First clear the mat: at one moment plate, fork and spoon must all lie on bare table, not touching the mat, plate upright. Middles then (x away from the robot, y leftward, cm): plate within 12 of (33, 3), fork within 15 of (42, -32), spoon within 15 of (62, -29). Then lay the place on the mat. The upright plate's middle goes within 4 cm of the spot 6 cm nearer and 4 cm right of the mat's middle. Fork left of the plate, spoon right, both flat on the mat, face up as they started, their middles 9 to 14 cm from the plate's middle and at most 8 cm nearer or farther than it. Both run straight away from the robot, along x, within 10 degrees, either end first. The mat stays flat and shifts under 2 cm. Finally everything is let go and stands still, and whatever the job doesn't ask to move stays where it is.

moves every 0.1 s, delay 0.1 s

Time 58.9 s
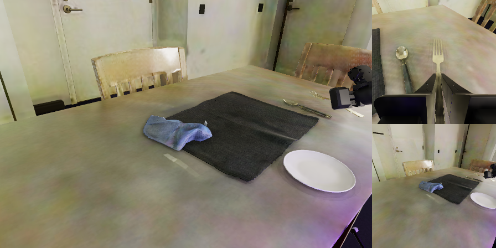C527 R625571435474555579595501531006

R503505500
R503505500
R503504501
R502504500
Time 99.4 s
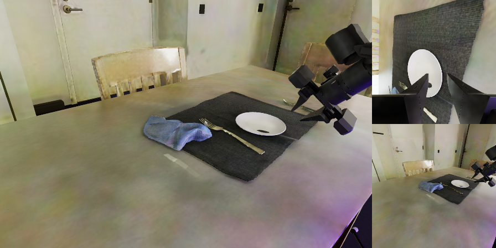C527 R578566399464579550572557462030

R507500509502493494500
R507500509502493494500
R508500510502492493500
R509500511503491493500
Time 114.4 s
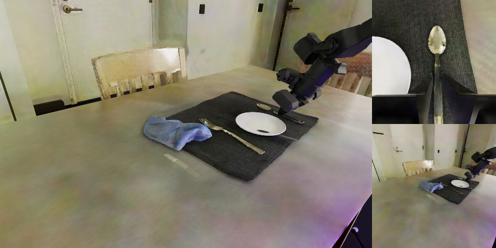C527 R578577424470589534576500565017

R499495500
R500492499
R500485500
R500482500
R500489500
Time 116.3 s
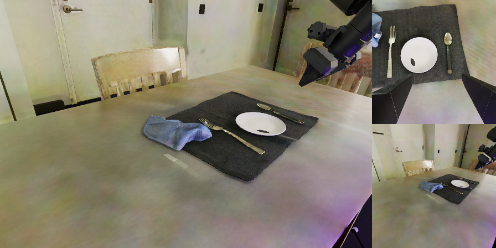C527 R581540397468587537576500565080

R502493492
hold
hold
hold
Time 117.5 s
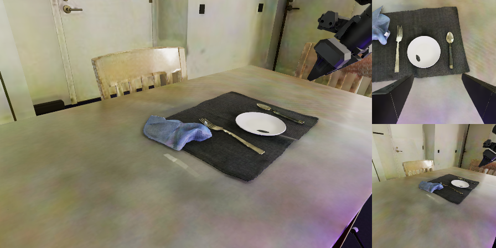C527 R582538395468587537576500565080

hold
hold
hold
hold
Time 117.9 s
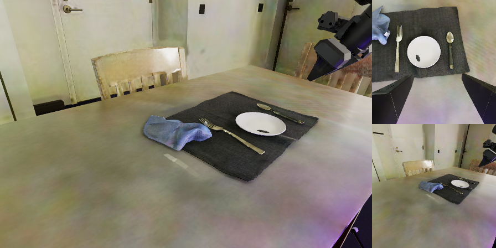C527 R582538395468587537576500565080

done
